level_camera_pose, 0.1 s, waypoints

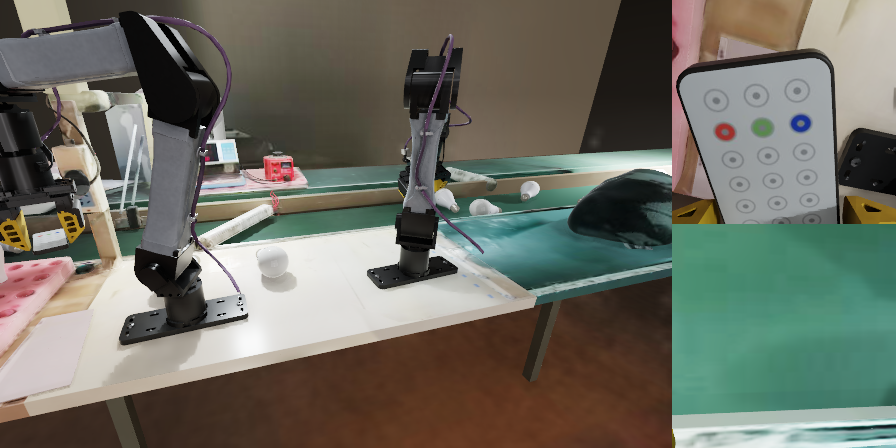R 263 270 957, 3 90 44, 94 -17 28, 89. L -452 209 462, 0 100 0, 81 0 58, 44. Camera 366, 0 37 93, 100 0 0
R566568489503590544594483528089 L387552365500600500581500558044

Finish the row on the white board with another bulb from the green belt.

R579565504503585552593479529089 L387552365499600500581501558039
